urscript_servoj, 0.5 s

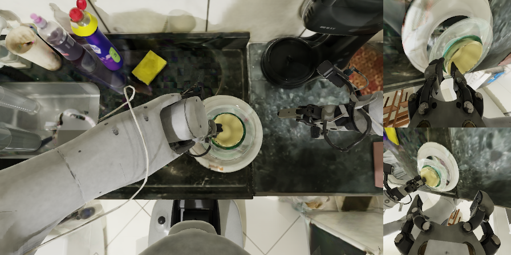R joints 55 -23 -32 -100 47 43 77, 398 -254 345, 10 46 -88, -20 -86 -47, 120. L joints 122 86 -133 -97 -115 30 -26, 380 -46 256, 5 -32 -94, 16 -93 33, 13. Camera 294 0 857, 17 3 -99, 1 -100 -3
servoj([0.9623, -0.4098, -0.5544, -1.7385, 0.8156, 0.7421, 1.3409]) # right
rq_move(2) # right
servoj([2.1336, 1.5036, -2.3160, -1.6981, -2.0126, 0.5243, -0.4609]) # left
rq_move(228) # left

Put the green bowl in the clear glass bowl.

rq_move(0) # right
servoj([2.0884, 1.4600, -2.3106, -1.7168, -1.9996, 0.5388, -0.5045]) # left
rq_move(208) # left
